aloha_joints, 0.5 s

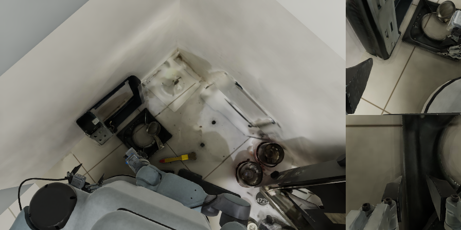R joints -47 81 -65 82 42 -37 30, 145 197 30, 20 42 -88, 91 -41 1, 30. L joints 163 -71 -39 -125 -19 -19 -4, 34 297 266, 70 0 -71, 0 -100 0, 101. Camera 202 10 1358, 15 6 -99, 37 -93 0
[2.837, -1.243, -0.680, -2.188, -0.332, -0.336, -0.074, 1.00, -0.823, 1.406, -1.134, 1.425, 0.726, -0.648, 0.515, 0.29]

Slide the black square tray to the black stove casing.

[2.837, -1.243, -0.680, -2.188, -0.332, -0.336, -0.074, 1.00, -0.797, 1.267, -1.137, 1.675, 0.792, -0.562, 0.649, 0.30]
